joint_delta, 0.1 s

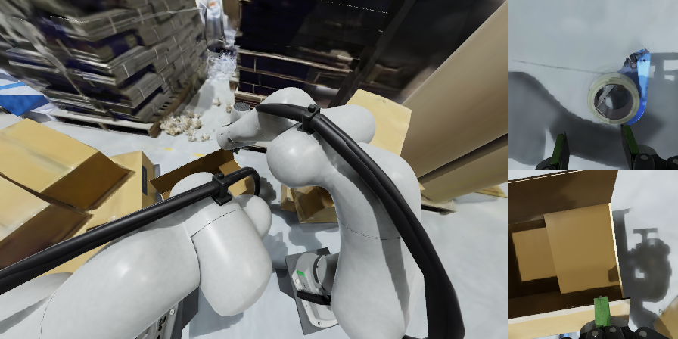R joints 29 43 -9 -97 12 148 -13, 665 -58 479, 13 5 -99, 44 -90 1, 0. L joints -64 57 0 -130 -25 177 -78, 188 -27 228, -10 14 -99, 62 -76 -17, 53. Camera 78 -4 1163, 54 -17 -82, -17 -98 9

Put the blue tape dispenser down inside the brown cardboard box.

R500500499500500499500500 L489544486534520541521499
